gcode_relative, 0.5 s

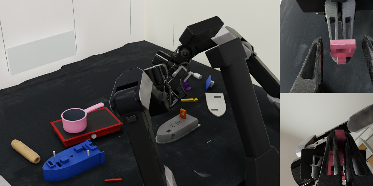R 376 -12 137, -25 95 -20, -70 -31 -64, 10. L 348 -12 167, 65 -66 -37, -70 -33 -63, 42. Camera -491 881 843, 64 -60 -49, -68 -73 0

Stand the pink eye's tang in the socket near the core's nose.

T1 G91 G1 X0.0 Y0.0 Z0.0 A0.0 B0.0 C0.0 S0.0
T2 G91 G1 X1.3 Y-2.1 Z1.1 A-0.1 B-0.3 C0.0 S8.7
